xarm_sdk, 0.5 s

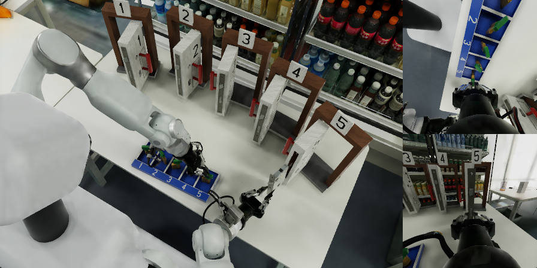R 458 -335 112, 91 -28 -31, -29 -96 1, 20. L 417 -121 63, 15 -45 -88, 95 32 0, 9. Camera -13 -343 1179, 44 25 -86, 50 -87 0
right.set_servo_cartesian([457.9, -335.2, 111.6, 178.4, -72.0, -15.5])
right.set_gripper_position(189)
left.set_servo_cartesian([416.6, -120.9, 62.7, -179.7, 28.2, 109.0])
left.set_gripper_position(84)

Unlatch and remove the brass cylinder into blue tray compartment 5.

right.set_servo_cartesian([459.5, -333.8, 115.0, 179.5, -72.7, -16.3])
right.set_gripper_position(0)
left.set_servo_cartesian([416.2, -121.3, 62.4, -179.9, 27.8, 108.9])
left.set_gripper_position(281)
